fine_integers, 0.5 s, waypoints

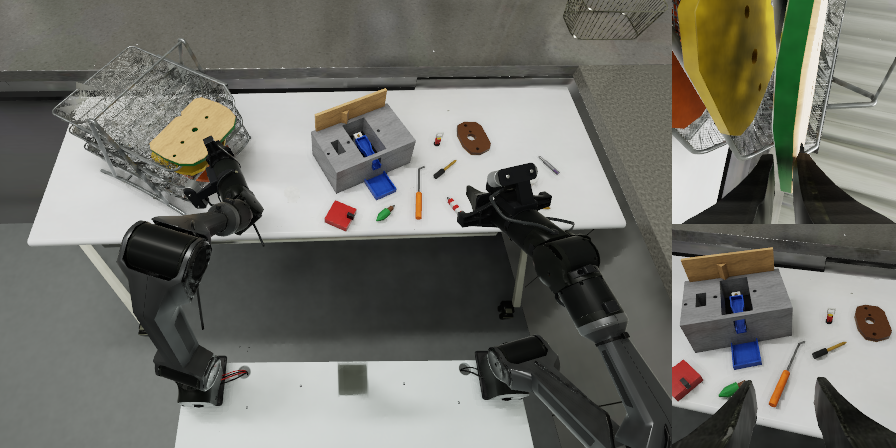R 261 -229 287, 85 21 -48, 24 -97 0, 33. L 453 285 175, 91 37 -21, 13 23 96, 13. Camera -141 47 895, 49 -2 -87, -3 -100 1
26100,-22872,28656,-25898,-3134,-15292,3340,45346,28535,17532,9705,17240,12467,1296

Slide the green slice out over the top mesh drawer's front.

26099,-22874,28658,-25894,-3151,-15291,3396,45240,28164,17359,9812,17222,12482,836
